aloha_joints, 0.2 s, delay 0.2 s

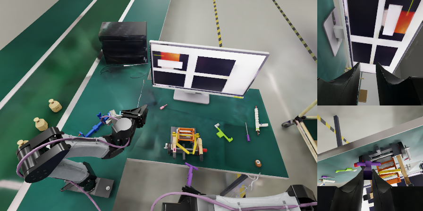R joints 99 120 99 -65 25 -67, 39 -5 116, 41 13 -90, 21 95 23, 12. L joints -41 77 21 49 -39 -99, 333 231 201, 100 -4 -9, 9 9 99, 24. Camera -141 80 869, 60 11 -79, 18 -98 0
[-0.721, 1.340, 0.364, 0.860, -0.682, -1.735, 0.28, 1.725, 2.094, 1.732, -1.139, 0.438, -1.169, 0.14]

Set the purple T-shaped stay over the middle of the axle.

[-0.721, 1.340, 0.364, 0.860, -0.682, -1.735, 0.28, 1.682, 2.188, 1.679, -1.103, 0.553, -1.543, 0.00]
